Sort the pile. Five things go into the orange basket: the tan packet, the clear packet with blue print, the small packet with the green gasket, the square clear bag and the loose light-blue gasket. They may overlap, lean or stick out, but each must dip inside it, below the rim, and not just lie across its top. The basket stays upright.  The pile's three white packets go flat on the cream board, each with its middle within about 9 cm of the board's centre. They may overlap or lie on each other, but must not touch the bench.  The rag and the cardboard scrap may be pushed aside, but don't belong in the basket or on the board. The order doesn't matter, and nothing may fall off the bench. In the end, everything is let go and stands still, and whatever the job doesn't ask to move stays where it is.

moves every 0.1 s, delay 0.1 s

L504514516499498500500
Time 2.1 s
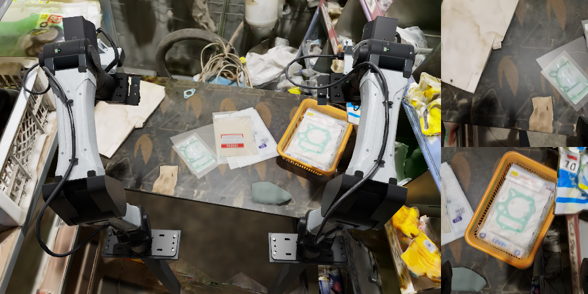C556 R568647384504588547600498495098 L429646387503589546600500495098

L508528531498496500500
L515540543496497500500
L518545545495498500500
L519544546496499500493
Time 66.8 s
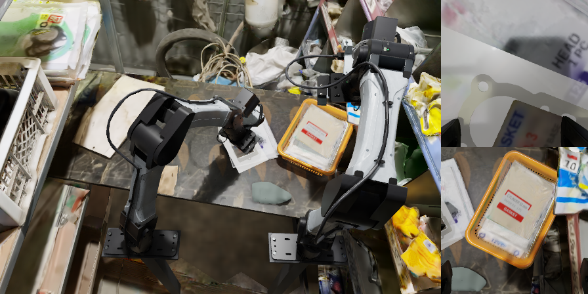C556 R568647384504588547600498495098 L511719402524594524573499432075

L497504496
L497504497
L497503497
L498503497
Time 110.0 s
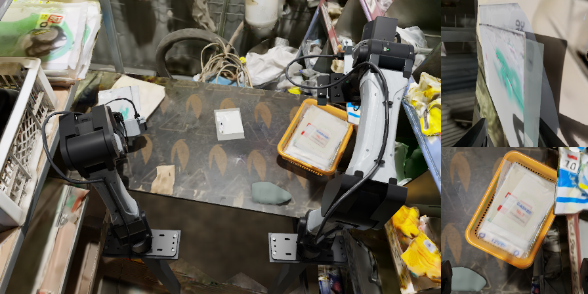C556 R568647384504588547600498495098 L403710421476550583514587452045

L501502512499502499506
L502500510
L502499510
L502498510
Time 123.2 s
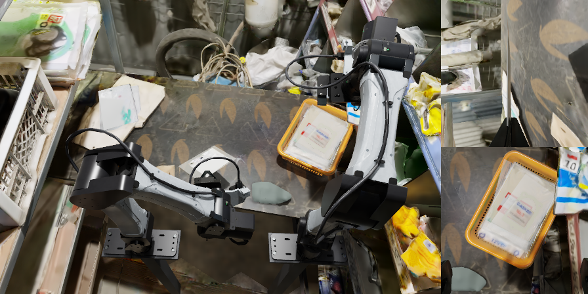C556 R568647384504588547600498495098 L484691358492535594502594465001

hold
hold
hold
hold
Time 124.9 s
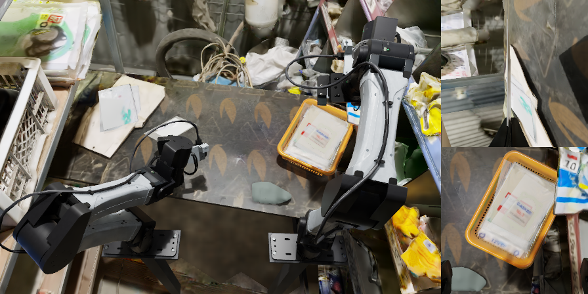C556 R568647384504588547600498495098 L453692392482537591503593463001

L466508547495509497500
L463502549497507497500
L462489554501506495500
L458486555503505496500
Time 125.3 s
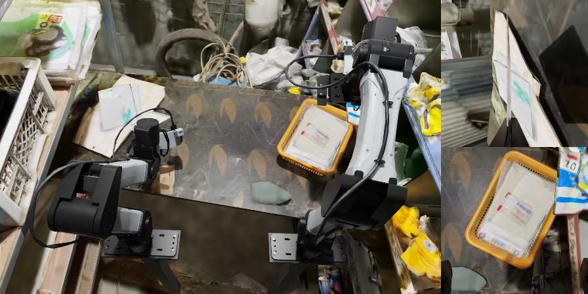C556 R568647384504588547600498495098 L432698405475544586508589456002

L454487553503504497500
L452488551502503497500
L450488551502502498500
L460498544503503498500
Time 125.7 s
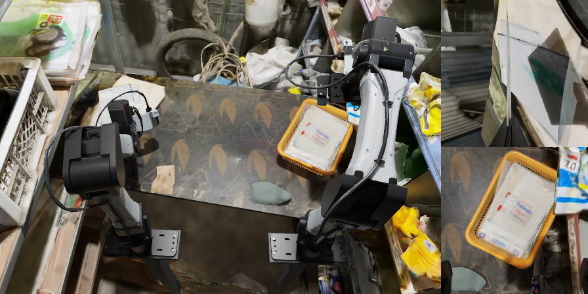C556 R568647384504588547600498495098 L411698420469547583514588455001

L471511537503503498500
L489519525503504498500
L499518518503504498500
L504509516500505498500
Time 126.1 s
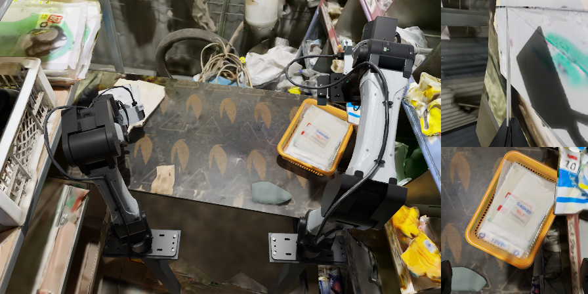C556 R568647384504588547600498495098 L399705428466546582516589457002

L505509514496505496500
L505509513494505495520
L506513512492505495520
L505512513493505495540
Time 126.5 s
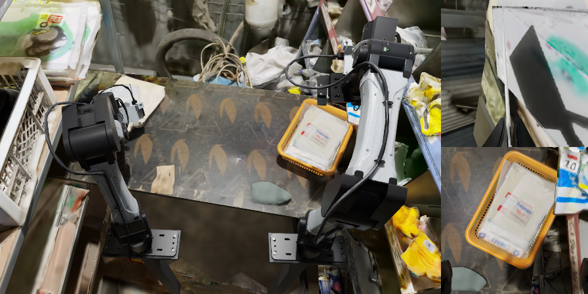C556 R568647384504588547600498495098 L399708430466551579517586452014

L503499519497505496540
L503491519501505497525
L505491515502505497507
L506493512502505497500
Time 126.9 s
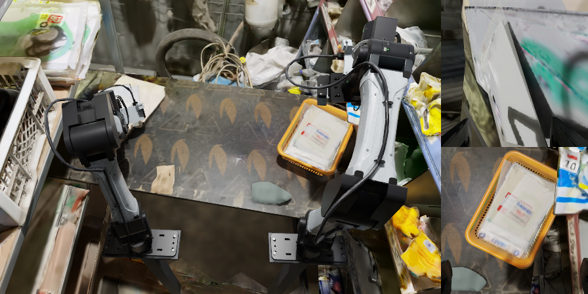C556 R568647384504588547600498495098 L398712431468558575519581445060

L506493512503505498500
L506492513503505498500
L506492512503505498500
L505493510503504498500
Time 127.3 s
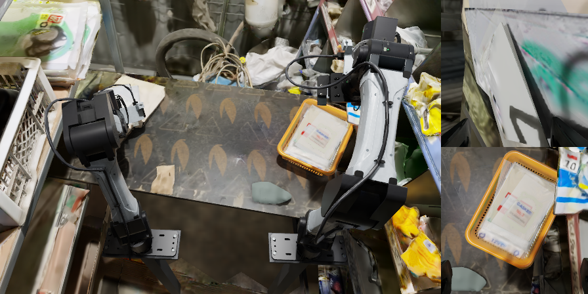C556 R568647384504588547600498495098 L399711432469558575519581445060

L504496506502503498500
L503499504
L501499502
hold
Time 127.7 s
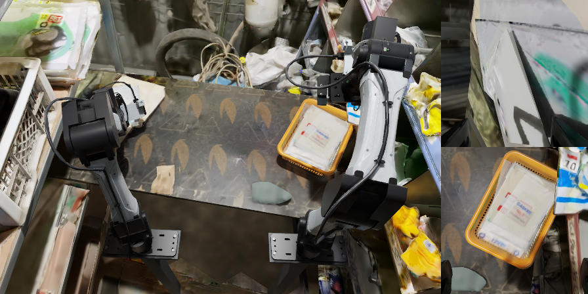C556 R568647384504588547600498495098 L400710434472557577519582446060

hold
hold
L503499488
L508498476
L512497464
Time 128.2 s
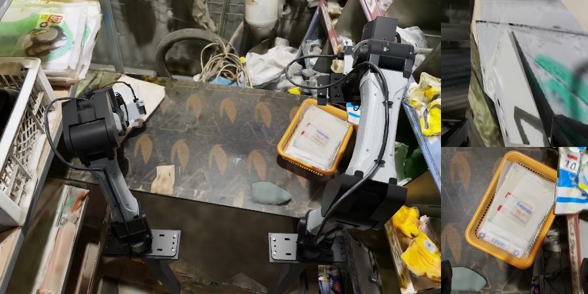C556 R568647384504588547600498495098 L400711433473557577519582446060

L513492460
L511474470
L509463477
L524459478500505501500
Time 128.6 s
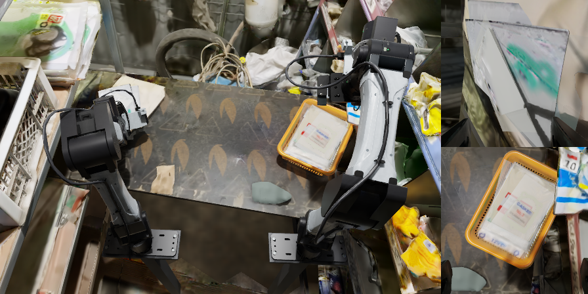C556 R568647384504588547600498495098 L403709424473559576520581445060

L539463476499510502500
L554475474498514502505
L563488473496517501505
L565497471494517500507
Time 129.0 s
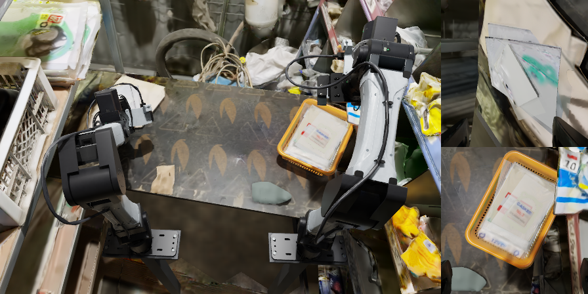C556 R568647384504588547600498495098 L415695416480560577514580441064

L564499471494517500506
L563497471495516500508
L561497471495515500506
L559499470495513500508
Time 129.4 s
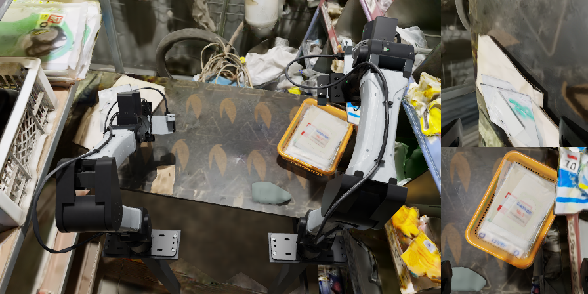C556 R568647384504588547600498495098 L437693408497566575500575434073

L556499471495512499506
L554497473495513499513
L553494476496514500511
L534491487500508500505
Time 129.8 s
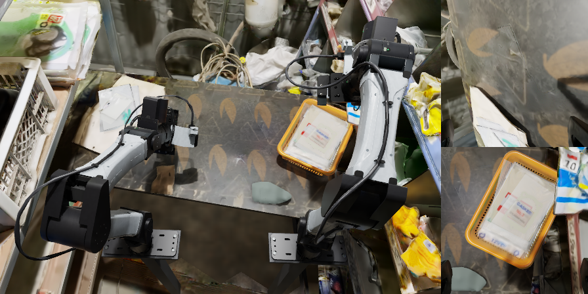C556 R568647384504588547600498495098 L457694398512574566486567428088

L515488497504502499500
L501490501504498499500
L500491500503498500500
L500492500503498500500
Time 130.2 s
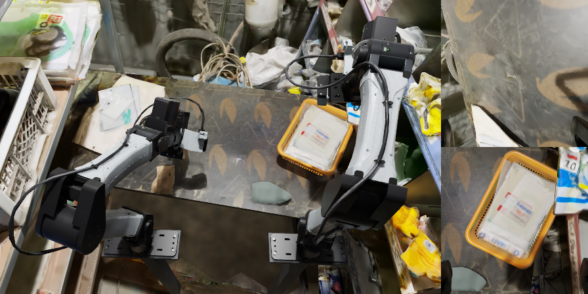C556 R568647384504588547600498495098 L463694395516575565482567428090

L500491501503498500500
L500493501503499499500
L500496501
L501498500
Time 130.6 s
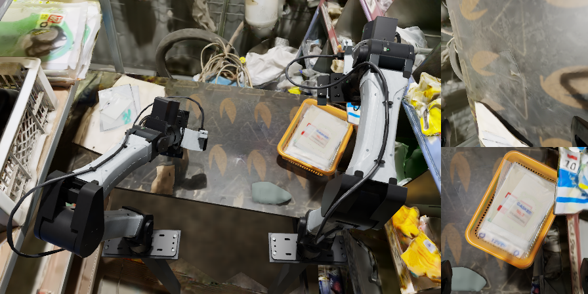C556 R568647384504588547600498495098 L463692396516573566483568429090

hold
hold
hold
hold
hold
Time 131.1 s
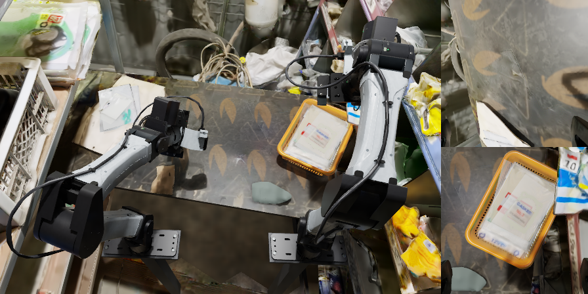C556 R568647384504588547600498495098 L464692396516573567483569429090

hold
hold
hold
hold
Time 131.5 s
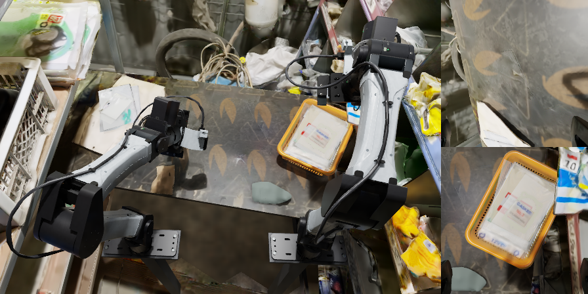C556 R568647384504588547600498495098 L464691396516572567483569430090

hold
hold
hold
hold
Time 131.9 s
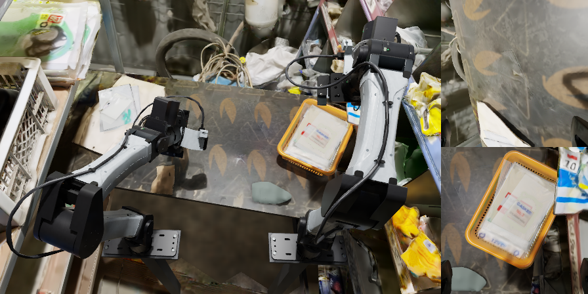C556 R568647384504588547600498495098 L464691396516572567483569430090

hold
hold
hold
hold
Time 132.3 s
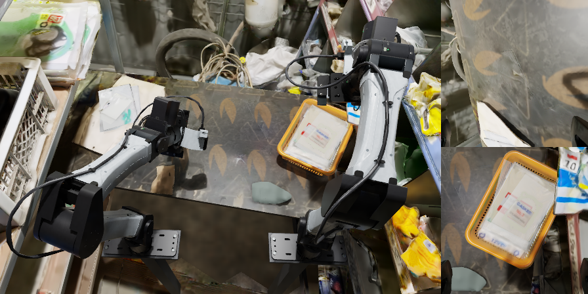C556 R568647384504588547600498495098 L464691396516572567483569430090

done
